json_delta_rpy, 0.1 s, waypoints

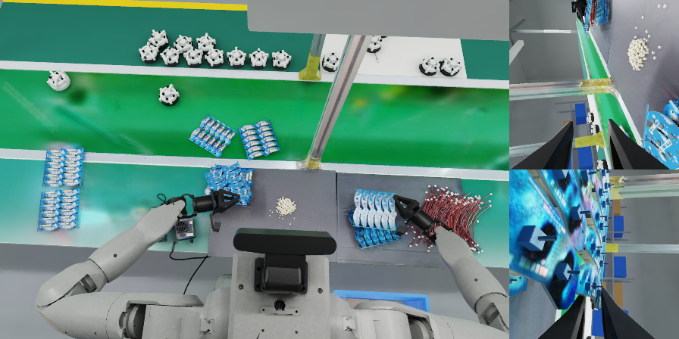R 449 -460 84, 69 72 -10, 8 7 99, 15. L 399 134 145, 26 -95 -18, -5 17 -98, 33. Camera 41 45 1424, 35 2 -94, 5 -100 0

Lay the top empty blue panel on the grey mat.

{"right": {"position": {"x": 9.8, "y": 21.8, "z": 1.5}, "rotation": {"roll": 0.7, "pitch": -1.0, "yaw": -0.2}, "grip": 0.00}, "left": {"position": {"x": -0.1, "y": -0.2, "z": 0.7}, "rotation": {"roll": 0.3, "pitch": -0.4, "yaw": 0.2}}}
